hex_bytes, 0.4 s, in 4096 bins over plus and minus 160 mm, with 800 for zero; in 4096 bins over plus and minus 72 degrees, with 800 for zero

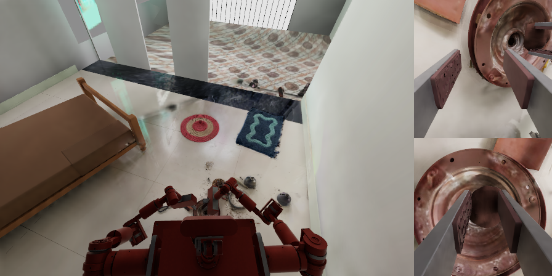R 11 1229 473, -40 92 -1, 2 2 100, 24. L -77 1216 457, 38 92 0, 92 -38 3, 41. Camera 1324, 2 74 68, 100 -2 0

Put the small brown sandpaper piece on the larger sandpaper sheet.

9E28DD71F7777D4939CDB83C7625808048027FE90E
